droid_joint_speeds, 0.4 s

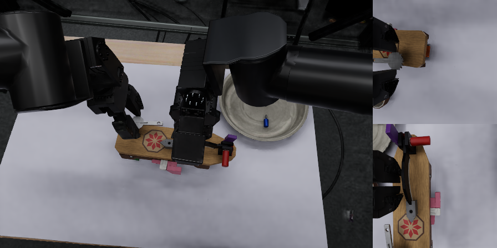R joints -105 -18 109 -93 -4 -14 72, 413 24 132, -1 0 -100, 7 100 0, 6. L joints -128 42 -133 -113 -113 -42 36, 430 155 141, 0 -24 -97, 100 4 -1, 32. Camera 155 21 759, 41 3 -91, 7 -100 0

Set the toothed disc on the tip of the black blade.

[0.00, 0.00, 0.00, 0.00, 0.00, 0.00, 0.00, 0.95, -0.08, 0.10, -0.04, -0.18, -0.03, -0.01, 0.00, 1.00]
